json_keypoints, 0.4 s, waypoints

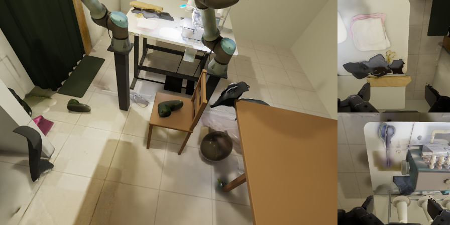R 376 -436 1149, 46 4 -89, -2 100 3, 88. L 380 437 1165, 48 -3 -88, 3 100 -1, 87. Camera -1175 -53 1536, 63 -3 -78, 16 -97 16
{"right": {"points": [321.3, -441.0, 1255.4, 377.6, -490.0, 1147.2, 375.0, -382.5, 1150.6]}, "left": {"points": [322.0, 439.9, 1270.0, 381.5, 490.6, 1164.3, 378.3, 383.2, 1165.7]}}

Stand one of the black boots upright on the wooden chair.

{"left": {"points": [326.2, 412.3, 1243.6, 394.9, 451.9, 1138.7, 368.2, 347.8, 1137.0]}}
